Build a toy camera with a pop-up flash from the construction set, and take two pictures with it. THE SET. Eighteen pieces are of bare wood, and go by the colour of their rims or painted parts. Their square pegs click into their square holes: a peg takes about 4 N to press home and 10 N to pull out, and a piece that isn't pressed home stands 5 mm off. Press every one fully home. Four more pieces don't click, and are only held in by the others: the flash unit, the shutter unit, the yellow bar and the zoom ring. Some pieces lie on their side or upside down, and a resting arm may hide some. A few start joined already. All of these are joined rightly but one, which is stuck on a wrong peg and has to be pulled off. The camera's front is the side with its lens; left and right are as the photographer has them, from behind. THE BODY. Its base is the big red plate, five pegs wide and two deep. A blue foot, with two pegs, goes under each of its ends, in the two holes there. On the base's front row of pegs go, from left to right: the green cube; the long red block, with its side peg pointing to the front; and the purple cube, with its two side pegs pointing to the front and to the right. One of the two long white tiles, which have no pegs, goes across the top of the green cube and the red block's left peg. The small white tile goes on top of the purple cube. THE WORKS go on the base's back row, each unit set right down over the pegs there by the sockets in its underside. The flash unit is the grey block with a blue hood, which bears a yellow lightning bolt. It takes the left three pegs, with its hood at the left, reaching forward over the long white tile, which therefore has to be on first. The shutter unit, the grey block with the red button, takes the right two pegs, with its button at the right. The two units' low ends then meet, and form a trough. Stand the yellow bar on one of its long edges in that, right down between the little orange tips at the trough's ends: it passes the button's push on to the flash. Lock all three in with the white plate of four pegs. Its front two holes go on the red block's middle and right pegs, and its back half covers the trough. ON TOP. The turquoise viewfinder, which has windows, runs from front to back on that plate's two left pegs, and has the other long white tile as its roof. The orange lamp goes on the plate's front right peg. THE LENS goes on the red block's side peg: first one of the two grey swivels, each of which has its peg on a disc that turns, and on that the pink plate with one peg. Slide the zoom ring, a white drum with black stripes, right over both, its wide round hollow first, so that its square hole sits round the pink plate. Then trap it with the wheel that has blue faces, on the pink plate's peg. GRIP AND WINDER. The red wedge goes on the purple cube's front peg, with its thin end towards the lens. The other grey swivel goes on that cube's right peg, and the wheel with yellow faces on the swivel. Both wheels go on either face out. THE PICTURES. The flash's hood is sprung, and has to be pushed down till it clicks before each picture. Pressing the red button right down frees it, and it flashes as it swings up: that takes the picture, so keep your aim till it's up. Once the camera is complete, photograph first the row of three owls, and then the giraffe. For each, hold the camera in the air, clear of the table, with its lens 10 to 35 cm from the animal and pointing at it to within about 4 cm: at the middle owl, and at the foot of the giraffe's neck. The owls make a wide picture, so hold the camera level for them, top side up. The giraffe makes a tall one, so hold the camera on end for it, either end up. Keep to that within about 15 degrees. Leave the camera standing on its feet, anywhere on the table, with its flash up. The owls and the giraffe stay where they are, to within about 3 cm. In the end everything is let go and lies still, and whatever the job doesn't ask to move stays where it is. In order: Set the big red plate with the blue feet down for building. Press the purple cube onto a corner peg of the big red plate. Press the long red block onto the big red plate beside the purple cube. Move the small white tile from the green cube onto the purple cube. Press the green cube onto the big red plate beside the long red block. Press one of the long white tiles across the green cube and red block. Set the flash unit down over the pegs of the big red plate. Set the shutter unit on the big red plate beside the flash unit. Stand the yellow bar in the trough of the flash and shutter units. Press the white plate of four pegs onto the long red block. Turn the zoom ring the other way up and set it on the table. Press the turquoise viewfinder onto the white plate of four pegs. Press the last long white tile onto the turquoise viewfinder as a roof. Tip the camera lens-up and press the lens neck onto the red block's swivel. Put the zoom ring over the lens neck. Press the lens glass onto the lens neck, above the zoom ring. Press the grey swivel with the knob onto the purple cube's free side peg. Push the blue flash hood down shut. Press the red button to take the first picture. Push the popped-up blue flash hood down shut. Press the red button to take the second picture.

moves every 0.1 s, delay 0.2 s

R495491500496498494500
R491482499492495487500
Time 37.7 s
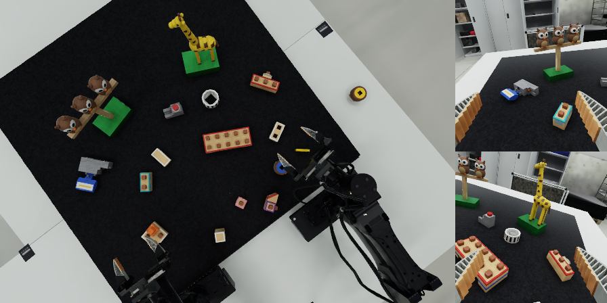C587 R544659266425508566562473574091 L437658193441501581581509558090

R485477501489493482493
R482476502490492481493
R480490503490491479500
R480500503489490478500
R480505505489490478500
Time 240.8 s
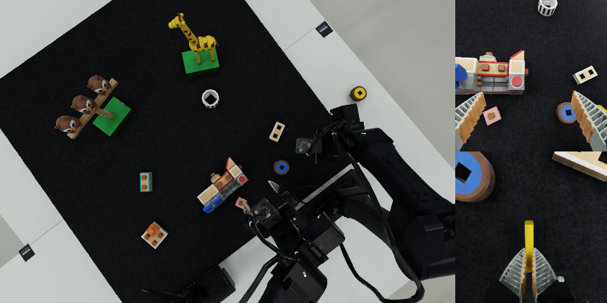C587 R567697263473596498502503600007 L520654228465571561577484562083

R467464504497490500494 L456455491491506508500
R471474493493492498494 L455467492489507510500
R472478488492492497494 L458474494487509511500
R470478489494492497494 L458477495487511510500
R470478489495492497494 L457477495487511510500
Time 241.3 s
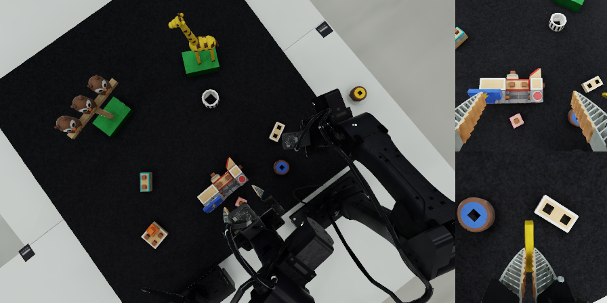C587 R552683269472596497485498599007 L506640227463574556578493562083

R470479487496492497494 L458478494487512509500
R469480485496492497494 L460478494487513508500
R469481484496492497494 L461481493487514508500
R470483482496492497494 L462482492487514507500
R470484480497492497494 L463483491488515506500
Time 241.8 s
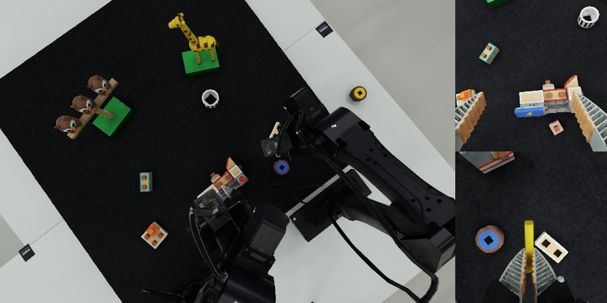C587 R536673266473596492469499595007 L487637227457579544582514555083

R471484478497492497494 L463483491488515506500
R471484476497492497494 L463483489488516505500
R472485476497492497494 L464484489488516505500
R473487474497492497494 L465484488489516504500
R475489472498493497494 L466485487489517503500
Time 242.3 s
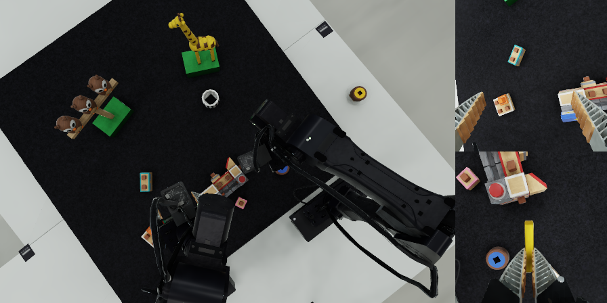C587 R521664257474596487455500589007 L469635224456584532586530542083

R476490470498493497494 L466485486490518503500
R477490469498493497494 L467485485490518503500
R480493471498493497494 L468486484490519502500
R483496473499494497494 L468487482490520502500
R486499476499495497494 L470487483491519501500
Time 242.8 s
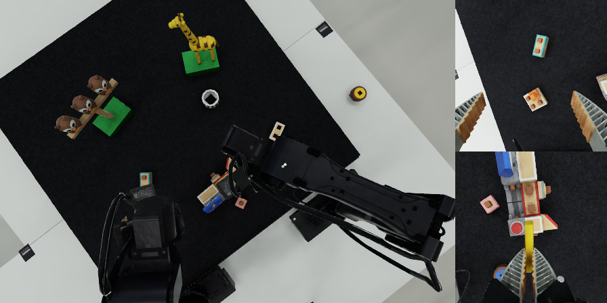C587 R509659245476596483442500582007 L451635219457588521589538523083

R489504481499497497494 L470487481492520501500
R491508485499498498494 L471489480492521501500
R493511488499498498494 L473489480493521501500
R494509493 L474491479493522500500
R496509498 L474494477493523500500
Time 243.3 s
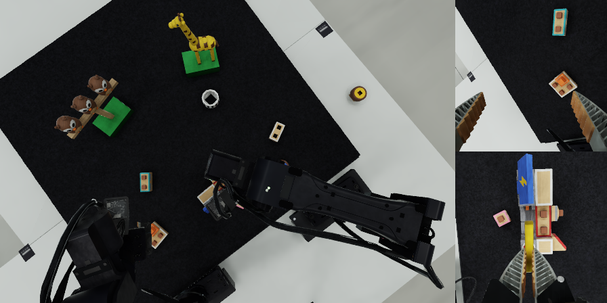C587 R504658235479596481436502577007 L435635210461591513592539503083

R498508501 L476496478493522500500
R499508501 L478498478494523500500
R499507501 L478498479495525500500
R499507501 L480498480496523500500
R499515501 L480501480497524500500
